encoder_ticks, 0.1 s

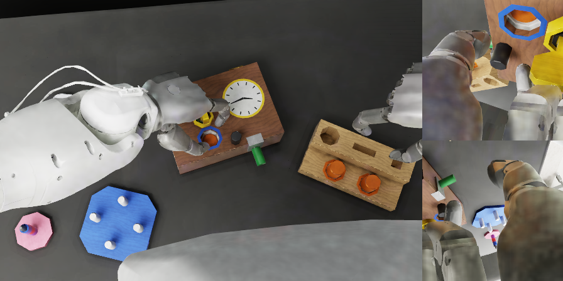R joints 115 -71 -42 103 -112 -3 27, 363 -234 210, -11 13 -98, -77 -64 0, 40, tips -50 -73 198, -47 -119 197, -22 -77 97, -3 -81 92, 17 -86 82. L joints 92 -28 -35 75 -89 -12 9, 432 16 107, -19 -29 -94, 82 -57 1, 35, tips -45 80 196, -43 123 196, -17 81 98, 1 83 91, 21 85 83. Camera 196 38 899, 27 -3 -96, -10 -99 0
3355,1243,1573,3220,779,2014,2355,40,-50,-73,198,-47,-119,197,-22,-77,97,-3,-81,92,17,-86,82,3095,1733,1647,2900,1035,1910,2155,35,-45,80,196,-43,123,196,-17,81,98,1,83,91,21,85,83

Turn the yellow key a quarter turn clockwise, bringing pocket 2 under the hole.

3355,1243,1573,3220,779,2014,2355,42,-50,-74,198,-47,-119,197,-22,-77,97,-3,-81,91,17,-86,82,3145,1706,1652,2969,1051,1958,2103,42,-46,79,196,-44,124,196,-18,81,98,1,83,91,21,85,83
